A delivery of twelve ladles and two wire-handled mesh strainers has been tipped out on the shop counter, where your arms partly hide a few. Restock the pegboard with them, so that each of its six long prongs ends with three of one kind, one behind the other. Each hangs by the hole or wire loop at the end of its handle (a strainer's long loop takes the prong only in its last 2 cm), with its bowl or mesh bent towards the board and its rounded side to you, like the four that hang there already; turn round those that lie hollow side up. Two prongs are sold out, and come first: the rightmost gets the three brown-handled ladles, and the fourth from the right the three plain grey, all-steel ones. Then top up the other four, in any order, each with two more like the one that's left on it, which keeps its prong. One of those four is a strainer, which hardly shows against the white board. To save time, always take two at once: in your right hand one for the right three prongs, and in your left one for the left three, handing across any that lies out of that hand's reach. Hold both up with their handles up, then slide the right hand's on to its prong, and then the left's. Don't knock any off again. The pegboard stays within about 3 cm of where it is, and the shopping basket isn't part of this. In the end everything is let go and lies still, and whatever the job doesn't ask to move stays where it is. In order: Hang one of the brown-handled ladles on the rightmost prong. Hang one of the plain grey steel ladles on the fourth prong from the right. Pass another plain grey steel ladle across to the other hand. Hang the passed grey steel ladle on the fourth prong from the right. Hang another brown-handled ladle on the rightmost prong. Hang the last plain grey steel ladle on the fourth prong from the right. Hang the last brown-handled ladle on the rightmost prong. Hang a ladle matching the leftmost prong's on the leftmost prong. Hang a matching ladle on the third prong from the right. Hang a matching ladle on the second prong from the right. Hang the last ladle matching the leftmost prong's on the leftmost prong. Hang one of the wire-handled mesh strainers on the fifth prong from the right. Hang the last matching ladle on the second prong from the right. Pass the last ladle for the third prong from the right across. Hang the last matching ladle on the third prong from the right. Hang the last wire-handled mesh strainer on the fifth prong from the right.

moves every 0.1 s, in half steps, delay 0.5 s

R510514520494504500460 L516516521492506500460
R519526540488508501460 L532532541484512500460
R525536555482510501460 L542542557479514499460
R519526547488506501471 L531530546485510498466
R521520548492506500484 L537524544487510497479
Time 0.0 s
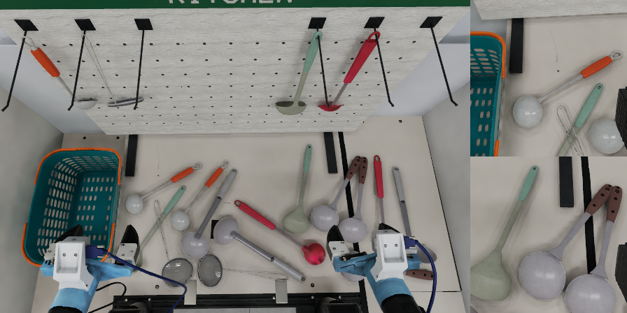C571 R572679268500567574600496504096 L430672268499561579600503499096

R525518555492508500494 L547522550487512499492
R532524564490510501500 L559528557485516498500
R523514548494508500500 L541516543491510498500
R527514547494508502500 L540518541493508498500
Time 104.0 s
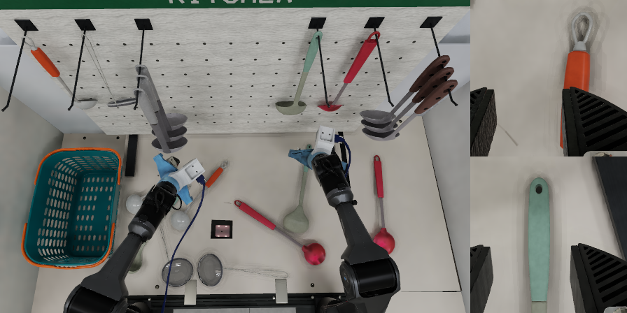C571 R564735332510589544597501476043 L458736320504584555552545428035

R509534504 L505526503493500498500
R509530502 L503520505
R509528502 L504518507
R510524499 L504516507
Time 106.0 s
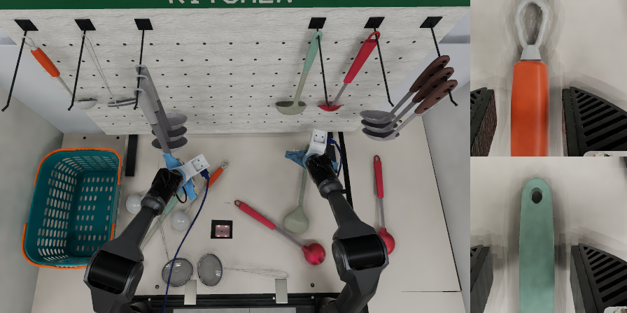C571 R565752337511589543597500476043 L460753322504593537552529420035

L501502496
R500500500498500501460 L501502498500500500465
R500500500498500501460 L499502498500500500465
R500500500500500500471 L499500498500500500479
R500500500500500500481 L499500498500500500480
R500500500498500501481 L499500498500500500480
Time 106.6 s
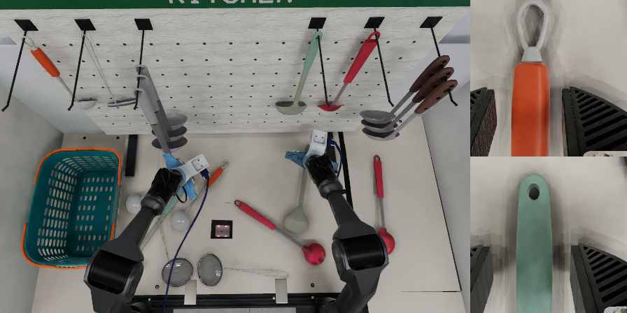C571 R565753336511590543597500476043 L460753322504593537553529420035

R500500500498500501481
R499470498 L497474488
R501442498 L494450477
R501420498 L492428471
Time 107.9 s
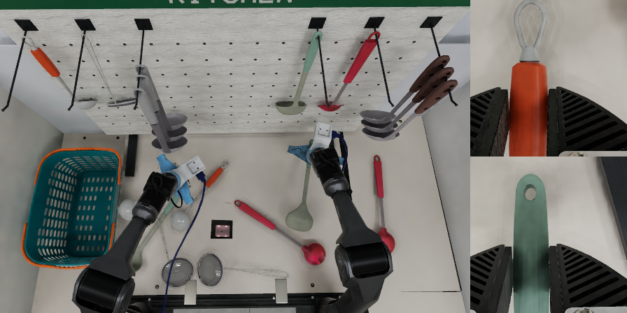C571 R565741336511590541597499476020 L458743317504593536554528421020

R500492500 L501492504
R500498500
hold
hold
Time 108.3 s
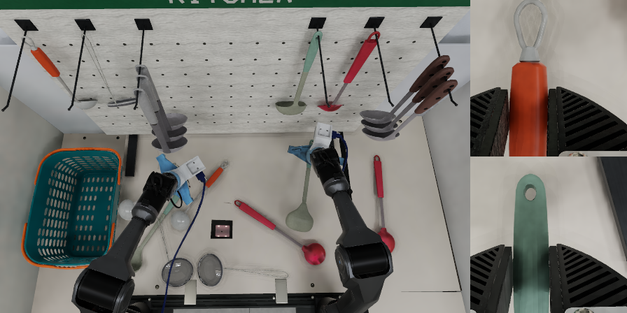C571 R565740336511591541597499476020 L458742316504593536554528420020

hold
R501468487514492505490 L493474467505492497490
R499434473525486510490 L486448431510484491490
R495414472536480511490 L468426426519474487490
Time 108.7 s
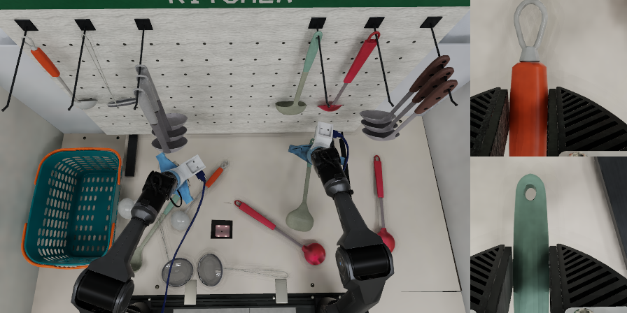C571 R565739336510590542597500476020 L458741317504593537553529421020

R491410482542478511490 L453420440527470484490
R485416492544480511490 L440418471531470483490
R482420496546482508490 L433418489533470483490
R479420499547486506490 L426416503535470484490
R480418501549488505490 L429416507535472484490
R480412503549490503490 L432412508537472484490
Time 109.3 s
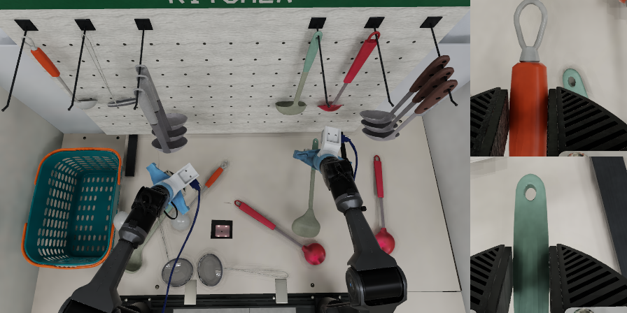C571 R566728332503584554598507484020 L455730308505590544562531428020

R482408503550492501490 L434410509537474484490
R482402501549496499490 L436406507537474484490
R481398497549498499490 L439402506537474484490
R477394490549500497490 L443398503539476483490
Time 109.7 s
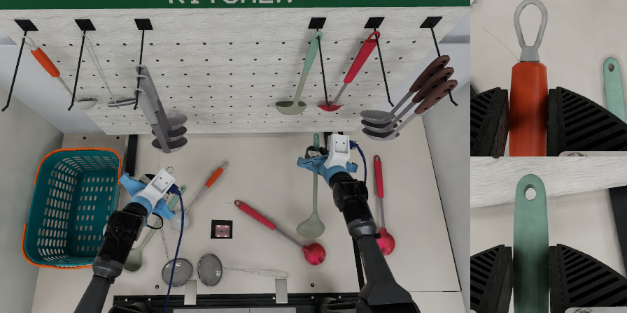C571 R563715330492569572599515497020 L444715305504579561575538446020

R475390484551502497490 L445392502541476483490
R473388476549504497490 L451384501543478482490
R482420480534506497490 L470416504532486487490
R485418475534508495490 L471414501531486485490
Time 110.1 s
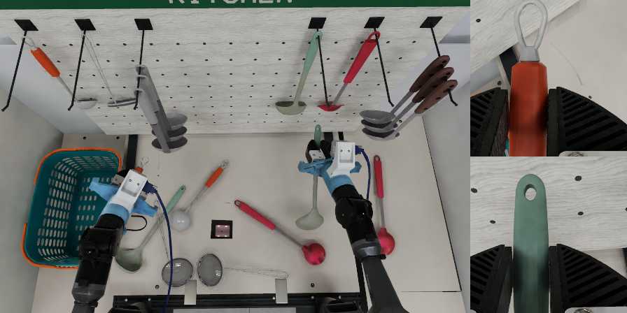C571 R560700330487547587599516506020 L433699306499565576585540466020

R482408463534510495490 L468406498535484484490
R475392453538510494490 L463388493540480481490
R474386443538512494490 L461374492546480479490
R478386440534512495490 L460372490546482477490
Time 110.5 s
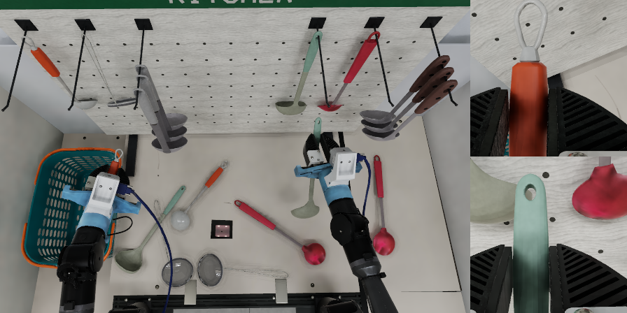C571 R554682327486523596599513511020 L424684305493549587591538485020

R479382437531512494490 L458374491546482477490
R481382437528512495490 L458376491546482479490
R485382438525514493490 L450374493547482481490
R487384437523514494490 L442374493547480483490
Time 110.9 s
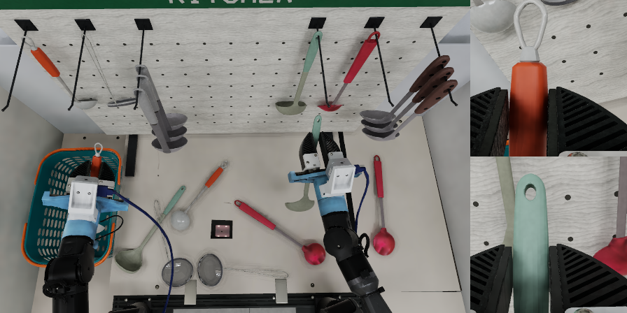C571 R549666321489503599599509511020 L419670304488535593595532500020

R494398456517512495490 L448386499538484488490
R500412475512510497490 L458404511528488490490
R501430498505508497490 L473426522515492494490
R497444513501504496490 L484438527507496496490
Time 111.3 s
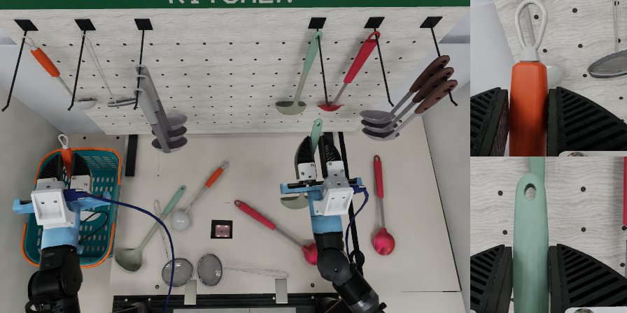C571 R543647311492485599600504509020 L412651303481514597597520516020

R490474517 L489466522
R490496515 L496490516
R485508512 L499504513
R484508510 L499506513
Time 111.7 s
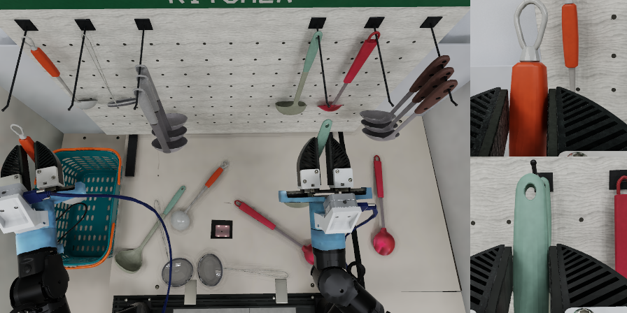C571 R542628303496475597600502504020 L405632302473497596596510527020

R486508510 L499504513
R486506508 L499502513
R489504507 L498500509
R493502504 L499498504
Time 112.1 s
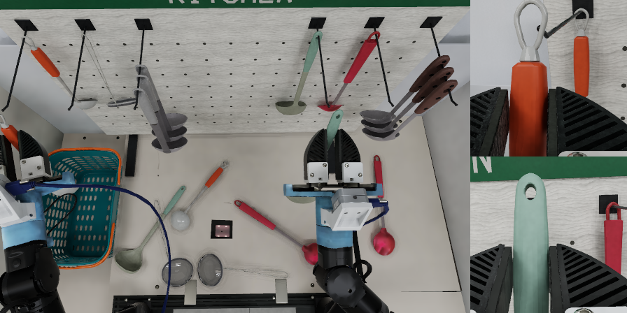C571 R543622304499474597600502502020 L403626303471495596595509530020

R496500501 L501496502
L500494500
L500496500
hold
